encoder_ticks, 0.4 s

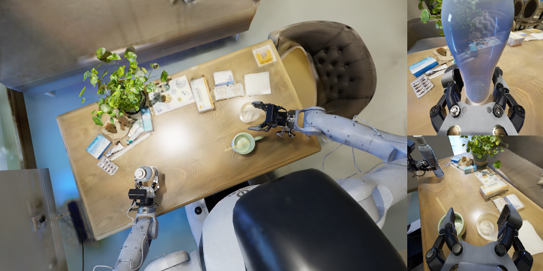R joints -74 -10 40 -110 -42 -20 -17, 351 -183 199, 48 83 -29, 86 -51 -3, 101. L joints 104 -32 -44 -87 43 9 55, 295 316 102, 93 -36 -8, -36 -93 -1, 68. Camera 247 65 1136, 10 -4 -99, -37 -93 0
1204,1936,2501,791,1568,1816,1849,101,3230,1680,1542,1053,2536,2153,2677,68

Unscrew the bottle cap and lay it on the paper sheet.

1228,1912,2511,662,1623,1932,2027,87,3178,1633,1568,1032,2588,2172,2613,27
